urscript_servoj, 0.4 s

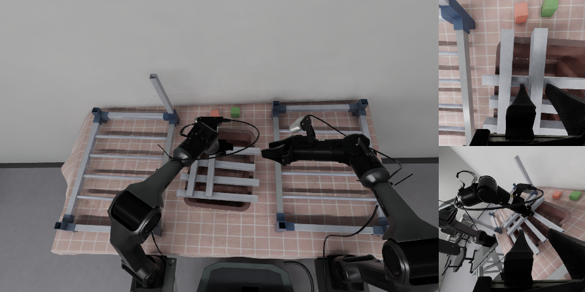R joints 5 86 -58 73 63 -63, 308 -81 257, 22 88 -42, 66 -45 -61, 49. L joints -30 109 -87 9 60 -32, 374 96 124, 25 0 -97, -8 -100 -1, 45. Camera 5 -2 941, 42 9 -90, 0 -100 -9
servoj([0.0943, 1.4928, -1.0173, 1.2725, 1.0991, -1.0947]) # right
rq_move(130) # right
servoj([-0.5219, 1.9031, -1.5197, 0.1589, 1.0486, -0.5594]) # left
rq_move(140) # left

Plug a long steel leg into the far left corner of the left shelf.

rq_move(126) # right
servoj([-0.5149, 1.9111, -1.5230, 0.1513, 1.0327, -0.5527]) # left
rq_move(255) # left
